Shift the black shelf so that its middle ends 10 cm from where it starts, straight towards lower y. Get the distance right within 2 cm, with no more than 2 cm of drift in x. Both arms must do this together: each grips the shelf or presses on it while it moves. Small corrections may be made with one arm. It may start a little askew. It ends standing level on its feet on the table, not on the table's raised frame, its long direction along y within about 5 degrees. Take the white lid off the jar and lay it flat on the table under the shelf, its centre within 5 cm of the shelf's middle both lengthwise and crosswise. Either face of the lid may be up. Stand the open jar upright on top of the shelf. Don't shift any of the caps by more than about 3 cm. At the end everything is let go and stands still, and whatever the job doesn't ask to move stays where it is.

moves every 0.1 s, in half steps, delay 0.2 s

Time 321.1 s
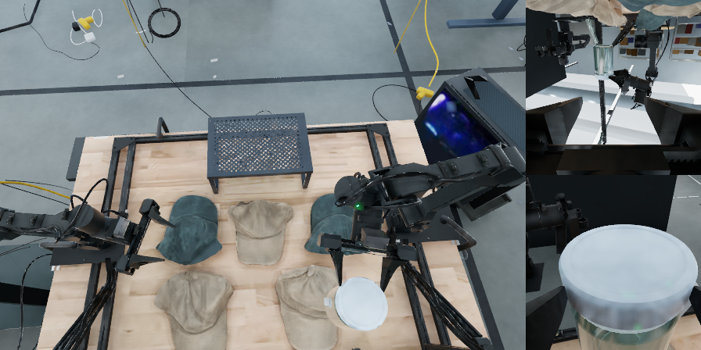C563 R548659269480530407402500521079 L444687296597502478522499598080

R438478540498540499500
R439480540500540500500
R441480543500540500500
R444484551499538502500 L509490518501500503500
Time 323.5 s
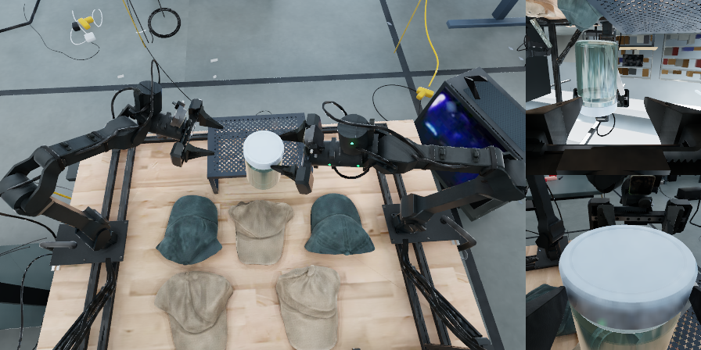C563 R509655348408529526527500596079 L475669365596519479521502598080

R513518572500534500500 L544502551500514500500
R513522560499528502500 L551504530500522500500
R512526551499524502500 L554504516502528501500
R509528535500516500500 L557506507500530500500
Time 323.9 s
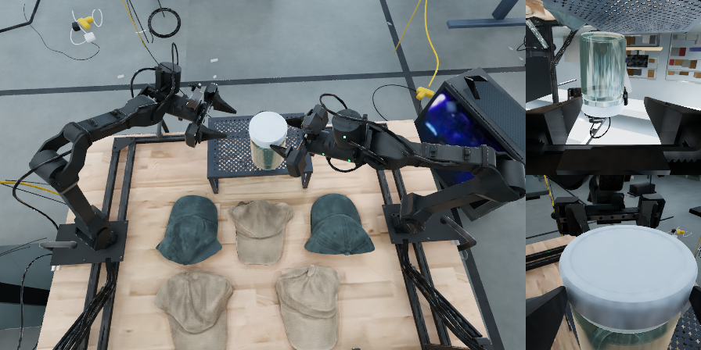C563 R512659362417529547549500587079 L483670376594519471530502596080

R507524523500512500500 L556504504500530500500
R504518512500506500500 L548506502500524500500
R501514504 L539504503502520501500
R500506500 L522504503502512501500
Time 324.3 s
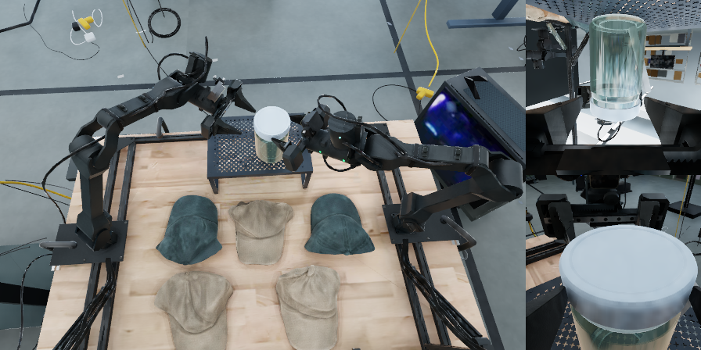C563 R513664367421529554556500583079 L494672376586519452548503587080

L504498499
hold
hold
hold
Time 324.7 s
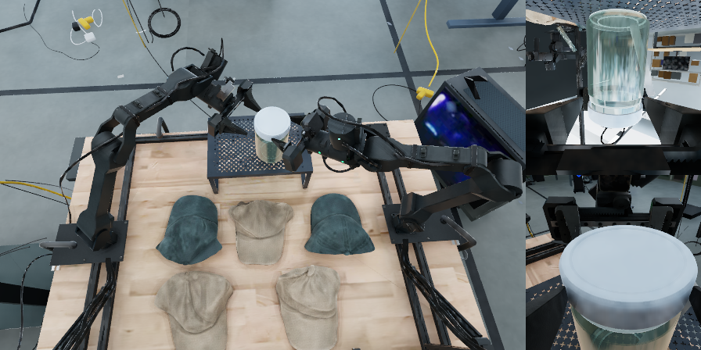C563 R513664367421529554556500583079 L497672376583519448553502585080

R500502500 L506496500
L511492499
L513492500
L511494499
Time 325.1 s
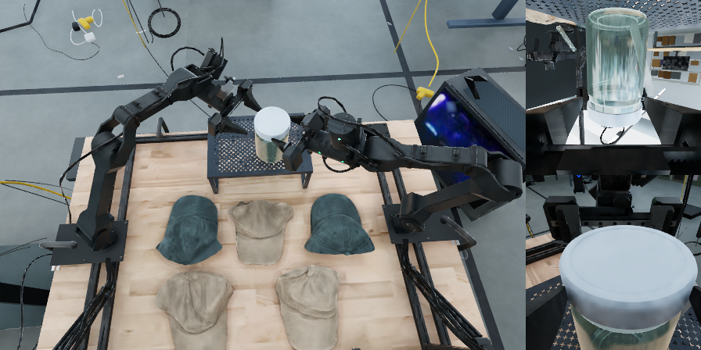C563 R513664367421528554556500583079 L498671377583519448553502585080

R501504503 L506500500
L505500498
L507500498
R500502500 L508500496
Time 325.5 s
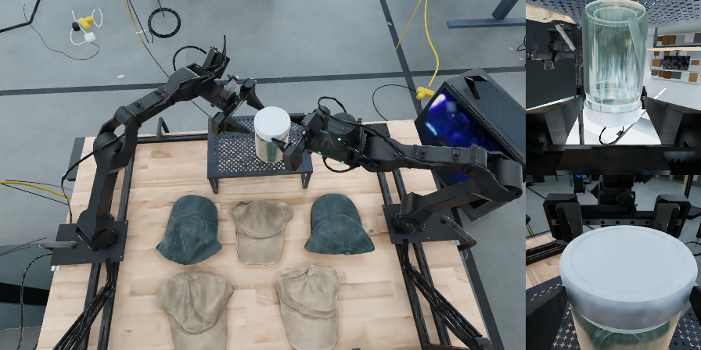C563 R513664367421528554556500583079 L499671376583519448553502585080

L508500496
hold
hold
hold
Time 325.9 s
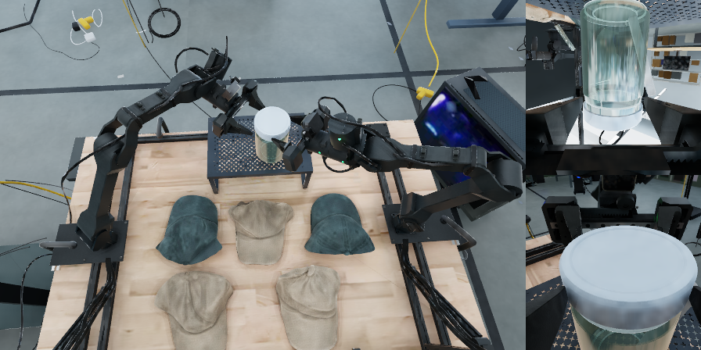C563 R513664367421528554556500583079 L501671375583519448553502585080

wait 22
L503498499
L506498494
L506500496
L508502496
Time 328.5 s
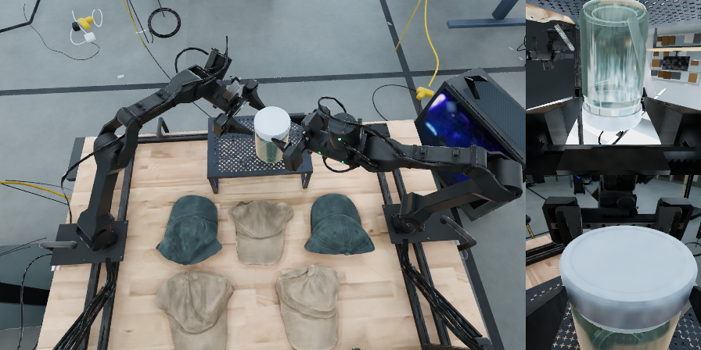C563 R513664367421528554556500583078 L501671375583519448553502585080

L508500494
L505500498
L506500496
L508498494
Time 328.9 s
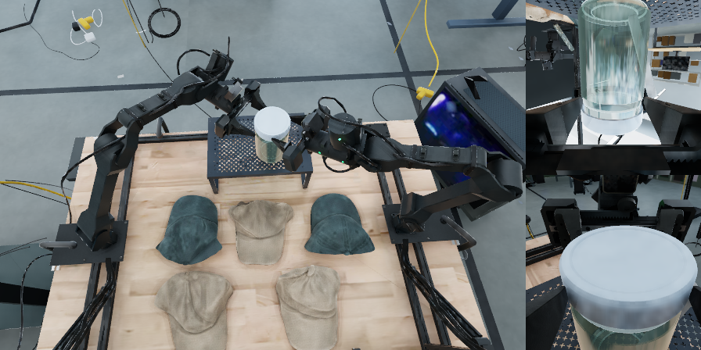C563 R513664367421528554556500583078 L502671374583519448553502585080

L506498496
L500500500
L500500500
hold
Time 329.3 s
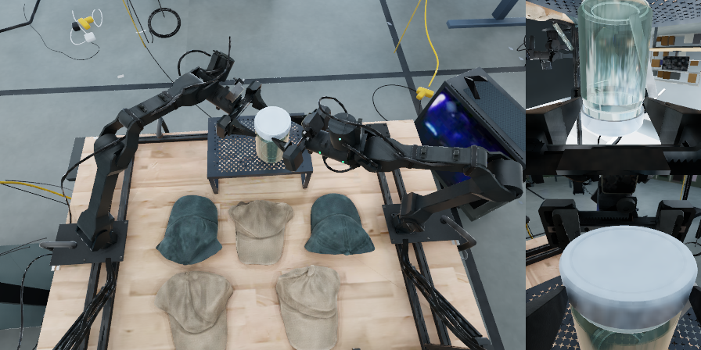C563 R513664368421528555557500582078 L503671374583519448553503585080

hold
L503500497
L506500496
L504500499
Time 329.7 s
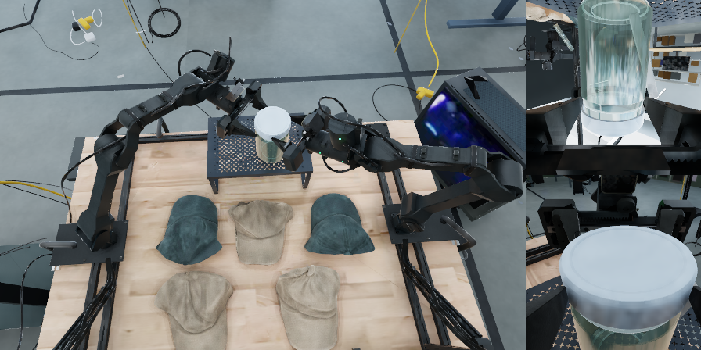C563 R513664368421528555557500582078 L503671374583519448553502585080

L503502497
L503500497
hold
hold
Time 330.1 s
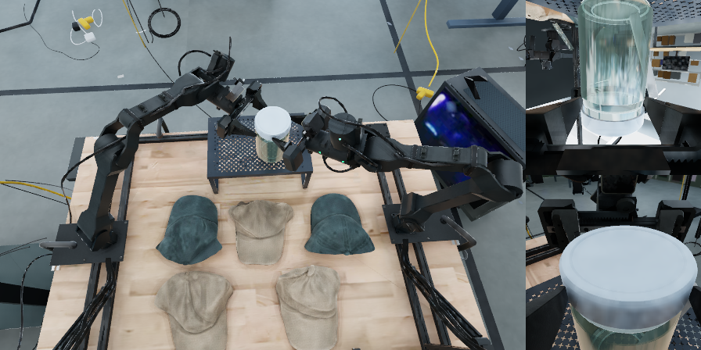C563 R513664368421528555557500582078 L503671374583519448553502585080

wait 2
L503498497
hold
R497502501500500500490 L505498493
R496502501 L506498487
R495506502 L508498488
R493510502 L511500487
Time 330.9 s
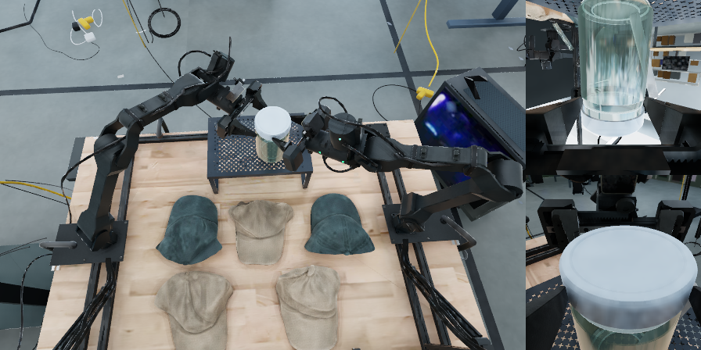C563 R513664368421528555557500582078 L503671374583519448552503585080

R496506505500490500490 L510500489
R499502504500482500490 L508498490
R499498504502476501490 L506496489
R497500501502476501490 L507500486
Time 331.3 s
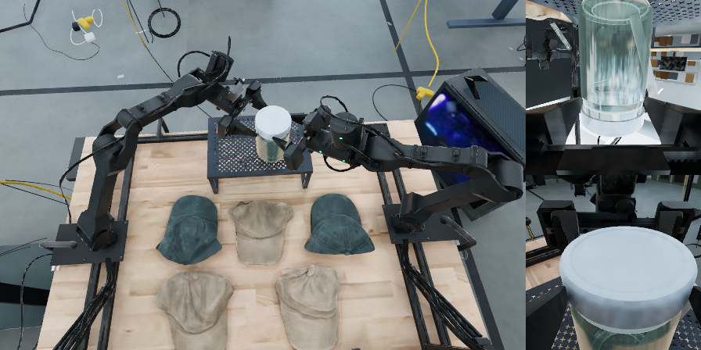C563 R514664369419527553555501584078 L504671375584519450551503586080

R499500502500476500490 L507500486
R498500499501476498490 L507500486
R498500499500474500490 L506498487
R497500501500474500490 L507500486
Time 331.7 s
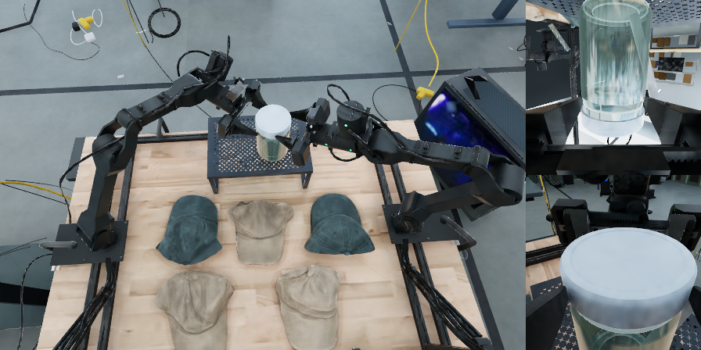C563 R514664370412527539540500592078 L504671375585520451550503587080

R497500501502476501490 L506498487
R496498499502476501490 L508500488
R497500501501476498490 L508498488
R496498501503474499490 L506500487
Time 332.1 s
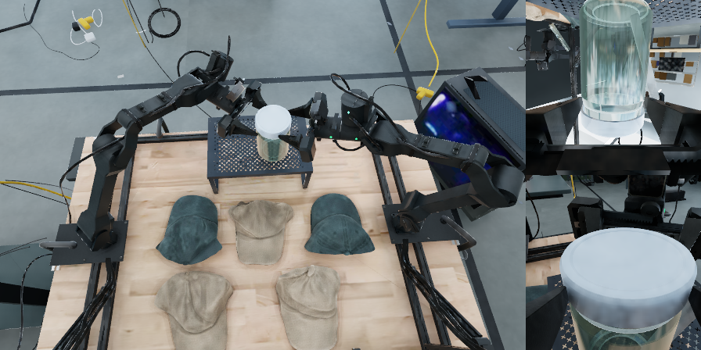C563 R515664371407527526527500596078 L504671375584520450550503586080

R497498503503472499490 L506500487
R497498501502470501490 L506500487
R497496503500470500490 L504500489
R497496503501470498490 L504500489
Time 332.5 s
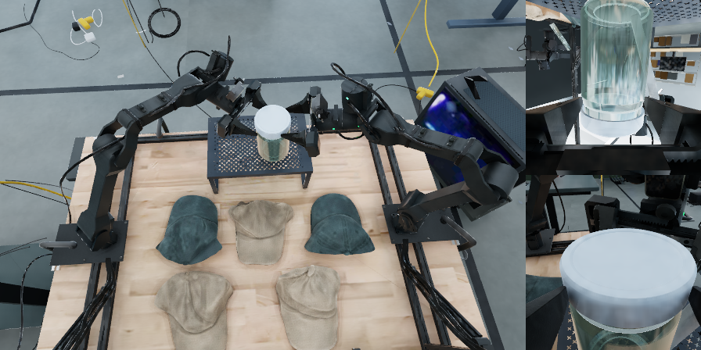C563 R515664371404527507507499600078 L504671375584519450551502586080

R497496503503470499490 L505500491
R497500503502470501490 L505500491
R497500503500470500490 L502498494
R498502506501470498490 L503500492
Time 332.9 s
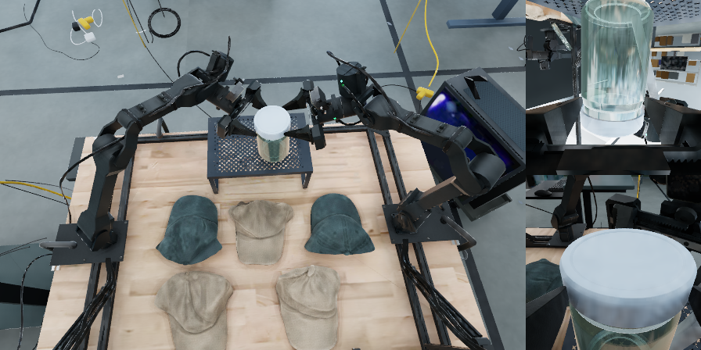C563 R514664372405528487486500599078 L503671374584519449552503586080

R500500500500500500490 L500500500
R500500500500500500490 L500500500
R492496499 L508500496
R498498499 L511500491
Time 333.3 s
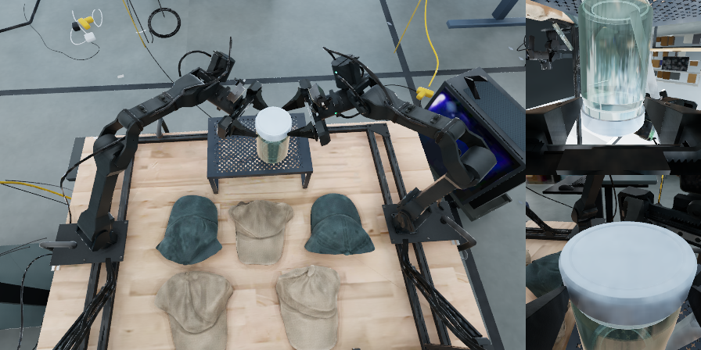C563 R515665373406529480480503598077 L503671374583519448552503585080

R501498498 L506500496
R501500498 L502500494
R501498498 L500498494
R501498498 L499500496
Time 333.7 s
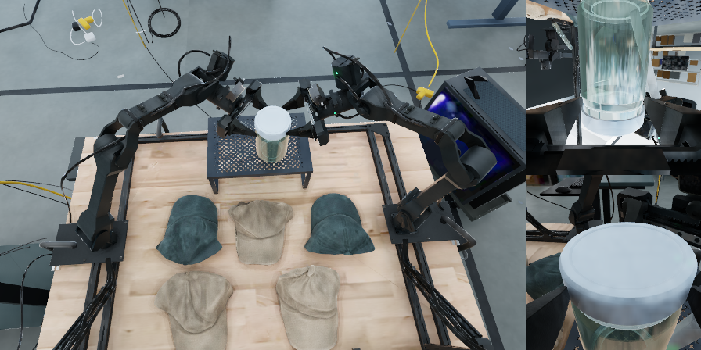C563 R515665373406529480480502598076 L503671374584519448552502585080

R502496501
L501502496
hold
hold
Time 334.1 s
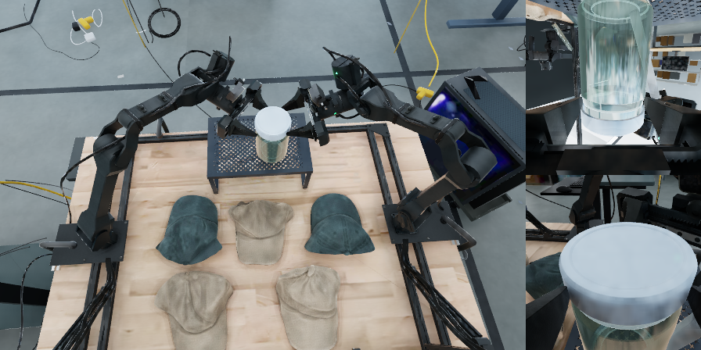C563 R515665372407529480480502598076 L503671374583519448552502585080

hold
hold
R504496499502500501514 L496502501498498499500
R510498501 L491502501
R522494503502504501500 L491504501
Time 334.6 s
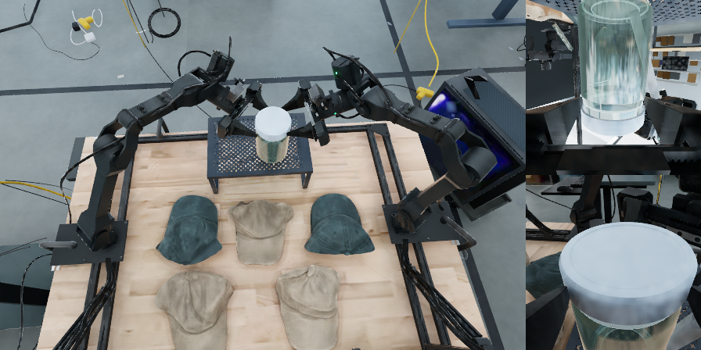C563 R515665372407530480480502598077 L503671374584519449552502585080

R533488503504508501500 L492500504
R523490493504520501500 L497500503
R512494489501530503500 L499498504
R503496484499536502500
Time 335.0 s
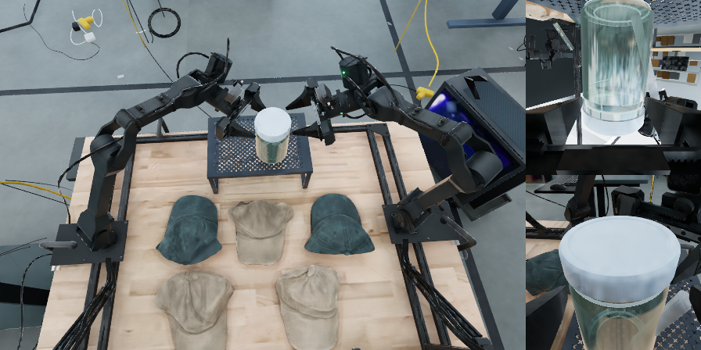C563 R520664373406530485485501599079 L502671373584519448552503585080

R501494484499538502500
R498494480499538502500 L499498504
R499496485499540502500 L499498504
R499496485499538504500
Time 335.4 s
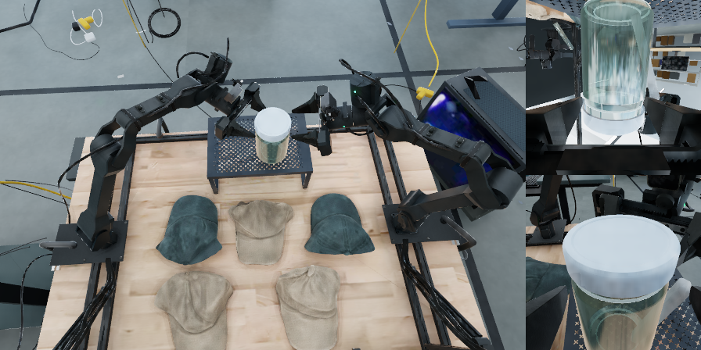C563 R521664370405531509509500600079 L502671373584519448552503585080

R497496484499538504500
R495494483499538504500
R494494485499538502500
R496494488499538502500
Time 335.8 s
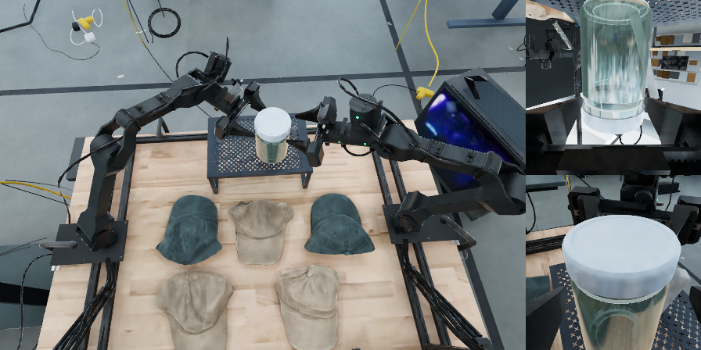C563 R520664366412530537538500592079 L502671374584519449552503585080

R493494485497538501500
R491494489499538504500
R489498490499538502500
R486498497497534501500 L501500498
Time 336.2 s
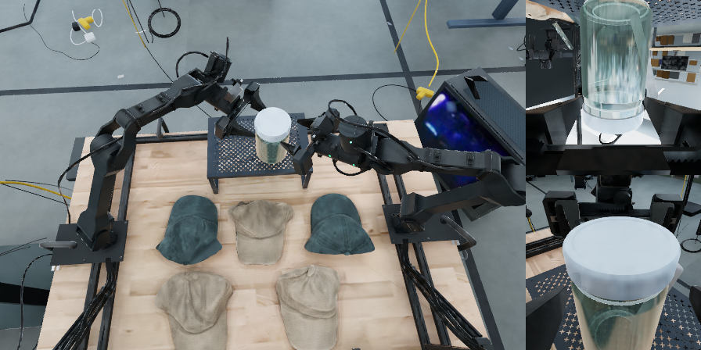C563 R519664364423530556559499581079 L502671374584519449552503585080

R480494502497530501500 L503500497
R479496512499520502500 L506500496
R480494516501508503500 L503498497
R487496512
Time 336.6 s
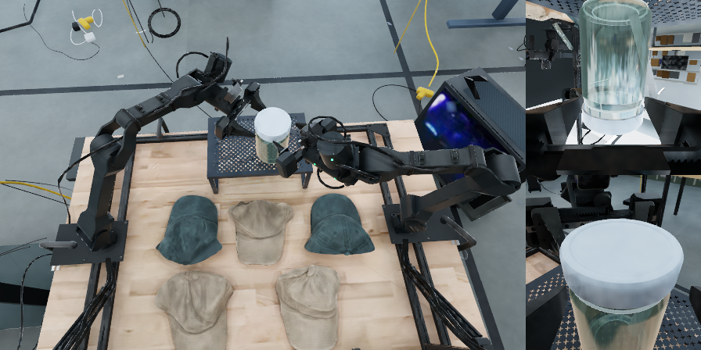C563 R515664364439530573576499564079 L503671374584519449552502585080

R494494504
R500496500
R500496500
R500496500
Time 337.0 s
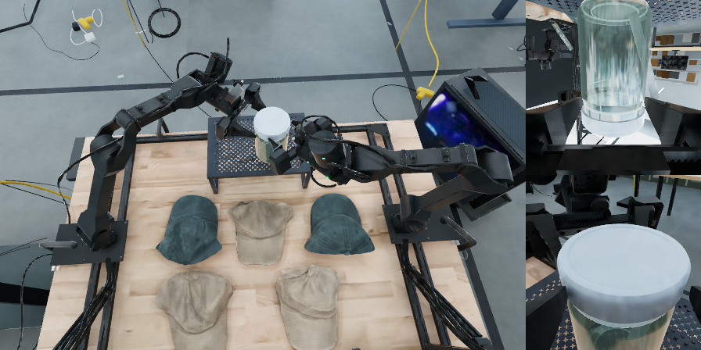C563 R513664365439530573576499565079 L503671373584519449552502586080

R500494500
R500496500
R500494500
R500494500
R500496500
R500496500
R500496500
R500496500
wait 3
R500496500
hold
R498498499
R494498500
R496498501
hold
hold
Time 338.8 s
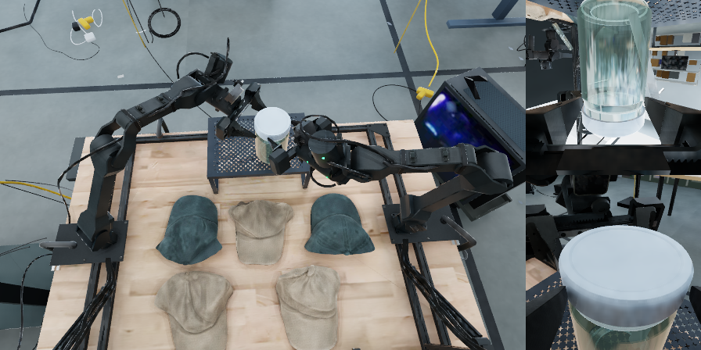C563 R512664365438530573576499565079 L503671373584519449552502586080

hold
R498500499499500502494 L502500501499500502494
R498500499499500502494 L501500503500500500494
R500500500500500500489 L499502502500500500495
R500502500500500500494 L500502500500500500495
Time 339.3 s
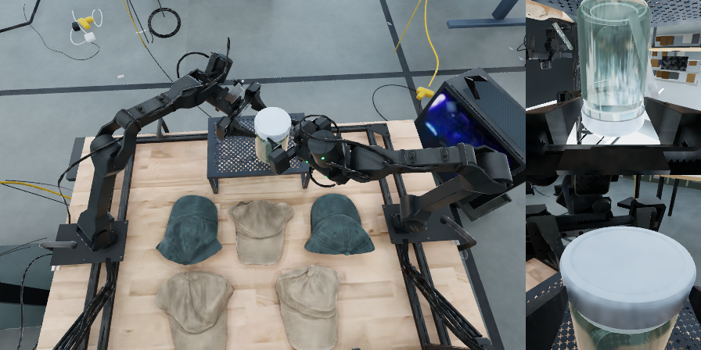C563 R512664365438529573576499565078 L503671373584519449552503586079

R501502503500492500494 L499502502500500500495
R503502503500484500494 L499500502500500500505
R504502506501472498504
R504500506503466499500
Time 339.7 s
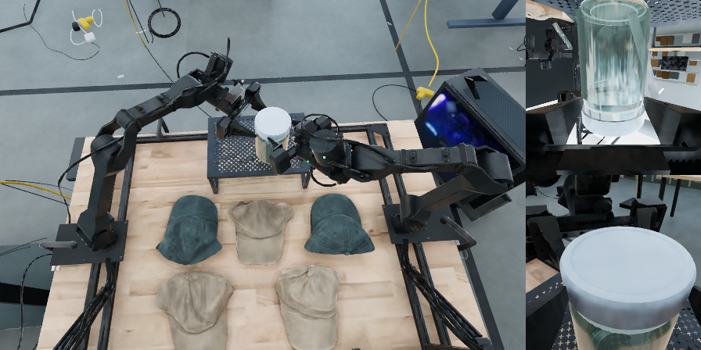C563 R513664366436529571574500567078 L503671374584519449552503586078

R506502508503464499500 L503502497
R504502506503464499500 L503502497
R504504506501464498500
R502502505501462498500
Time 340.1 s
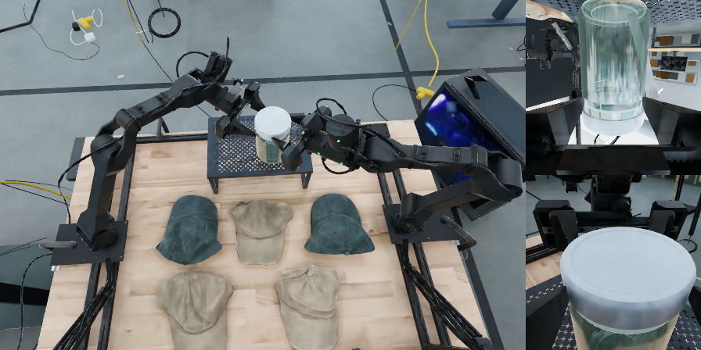C563 R514664367422529555557500582078 L503671374584519449551503586075

R502502507501462498500
R502502507502464501500
R502502507502464501500 L501500496
R501504509501464498500 L501502496
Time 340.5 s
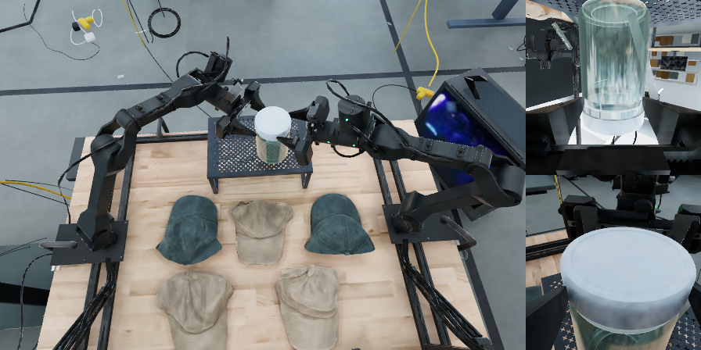C563 R514663369409529530532500595078 L503671374584519449551503586075

R499500508501464498500 L501500496
R500500506501464498500
R499498508501464498500
R499498510501464498500
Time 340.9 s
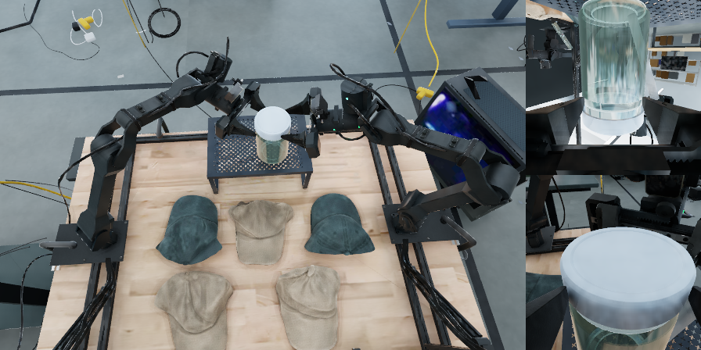C563 R515663370405529506507500600078 L502671374584519449551503586075

R499498510503464499500
R499500508502464501500
R497498509502464501500
R497498509501466498500
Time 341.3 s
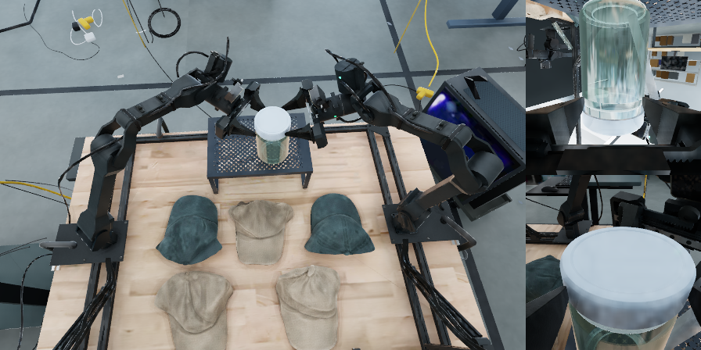C563 R515663372406530485484500599078 L502671374584519449552503586075

R497500508501478498500
R497498508500480500500
R495498507500476500500
R495500507502478501500
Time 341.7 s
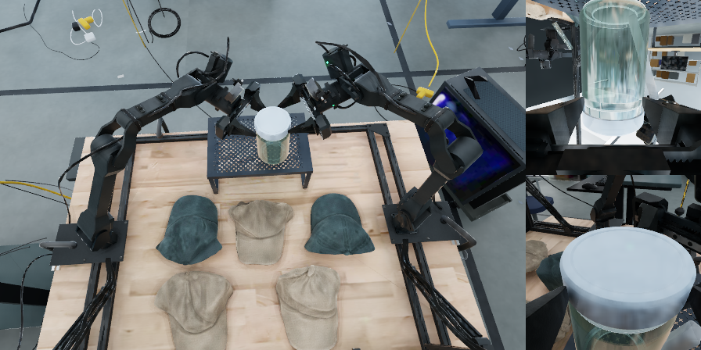C563 R514663374411530465463502593078 L502671374584519449551503586075

R498500506503480499500
R498500506501480498500
R498500506502488501500 L503502497
R499502504
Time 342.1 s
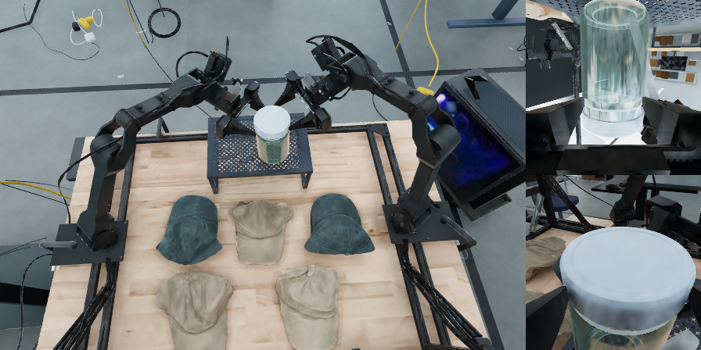C563 R514663374417530453451501587078 L502671374584519449551503586075

R497504501
R499504504
R499504502
hold
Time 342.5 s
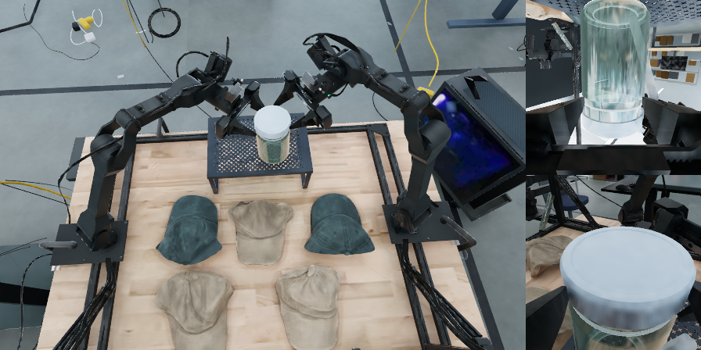C563 R514662374419529450447500585077 L502671374584519449551503586075

R499504502
hold
L501502496
R499504502
R499500502 L501502498500500500514
R501498498 L501500496500498500506
R502490501 L498500499
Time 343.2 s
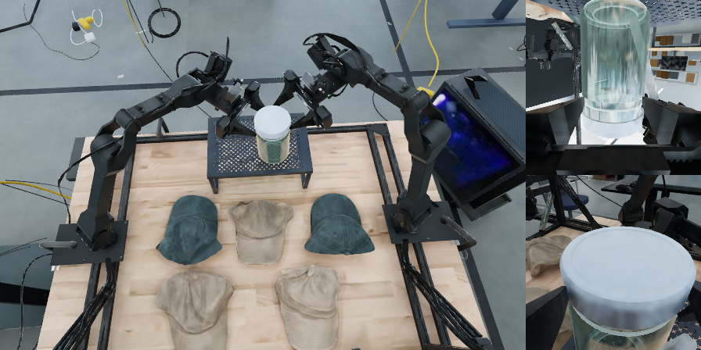C563 R514662374419529449447500585077 L503671374584519449552503586076

R500482500 L492502506
R500474500 L486500510
R500470500 L482502515
R500470500 L483502513
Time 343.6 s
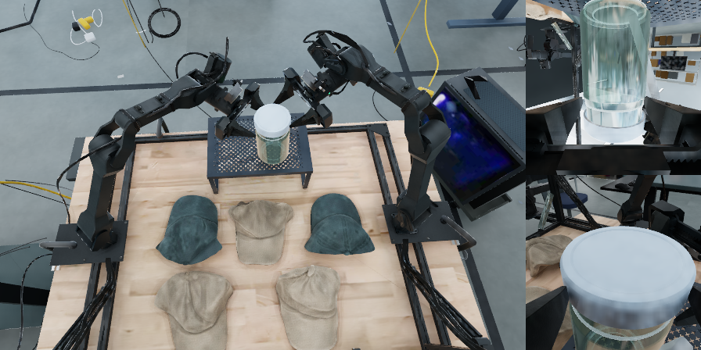C563 R514660375419530450448500585077 L502671373584519449551503586080

R500474500 L485502512499500502500
R501486498 L493502508
R499496497 L495500507
L498502506
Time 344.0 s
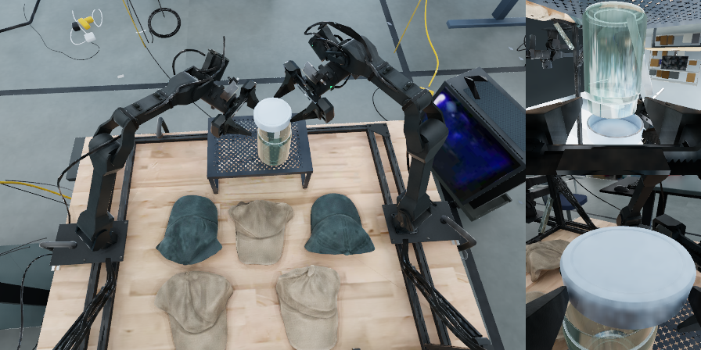C563 R514655375419531450448500585077 L499671375583519448552503585080

L499502504
L498500506
L498502506
hold
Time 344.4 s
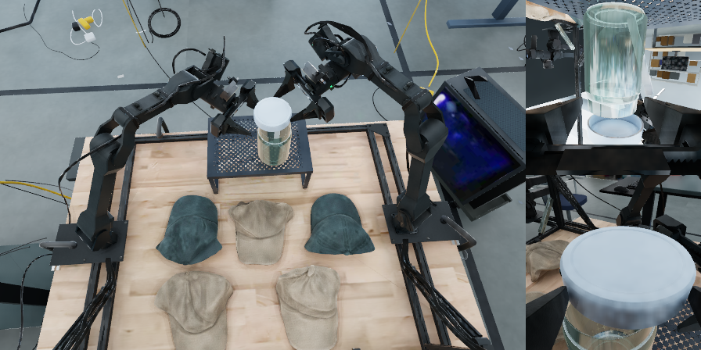C563 R514655375419531450448500585077 L499671375583519448552503585080

L499502504
L499502504
L499502502
L499502504
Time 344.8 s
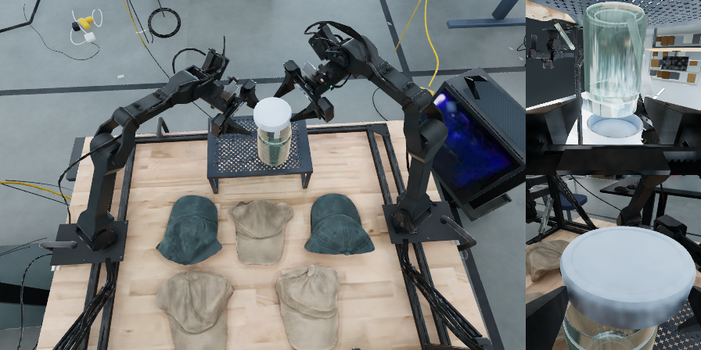C563 R514655375419531450448500585077 L499671375583519448552503585080

L497502503
L497502503
L499500504
L498502506
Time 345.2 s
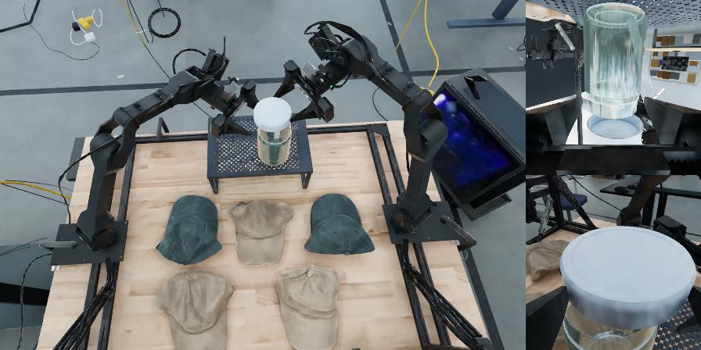C563 R514655375419531450448500585077 L499671375583519448552503585080

L499500504
L499502504
hold
L499502504
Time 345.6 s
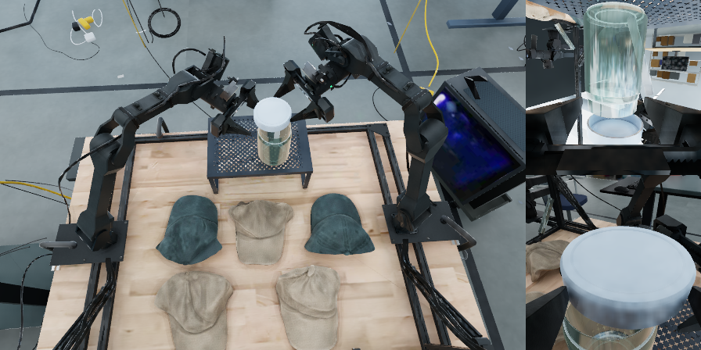C563 R514655375419531450448500585077 L499671375583519448552503585080

L499502504
L496502505
L499500504
L499500504
L499500504
L499502504
L499502504
R518502504499508496500 L476506515501494503494
R535502508500516494500 L454508524502488505494
R554502515501524490500 L427510538502480507489
R564502518501530490500 L417512543503474510489
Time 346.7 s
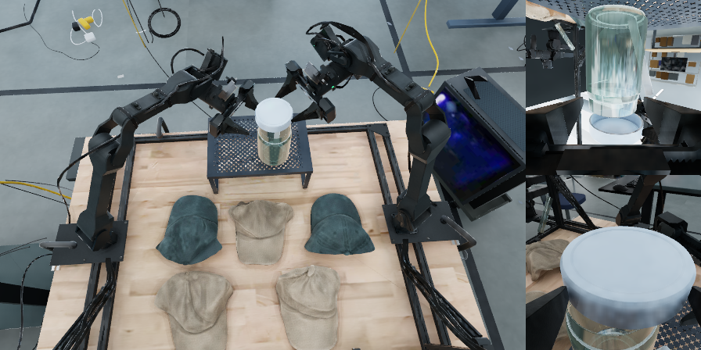C563 R517655376417532455452501588077 L495671377585520451549504587075

R570502518502534488500 L408514546502472511489
R572504519502534488500 L406514546502472511489
R574512519502534488500 L406520544502472511489
R574516519502534488500 L408524546504470512491
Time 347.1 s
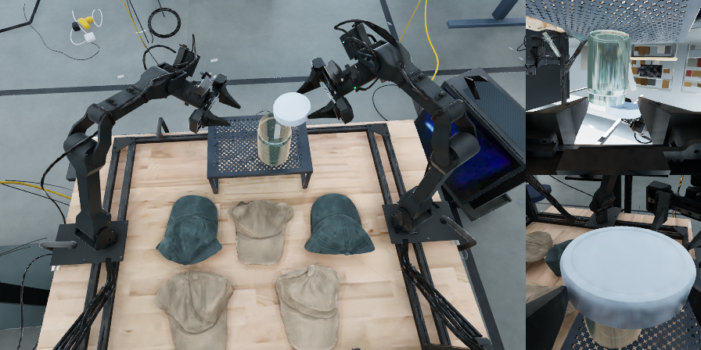C563 R529655379412539471470503595077 L480673384590526464536505593062

R572528519502534488500 L410534545504470512495
R571538520502532488500 L413540542504468514500
R567548519502530488500 L419548540504466514500
R564556518502530488500 L422552541504466512500
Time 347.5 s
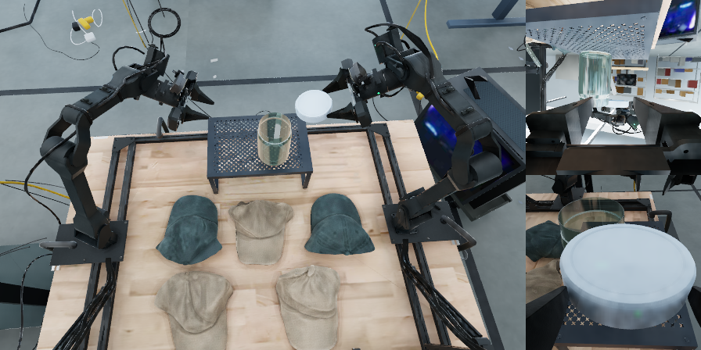C563 R545660383412547495495502600077 L460679393592536486514504599051

R554564515501526490500 L442562533503474510500
R550570513501524492500 L459568526501480509500
R544572513502520494500 L484578516501488504500
R538572511502518494500 L501584511499494502500
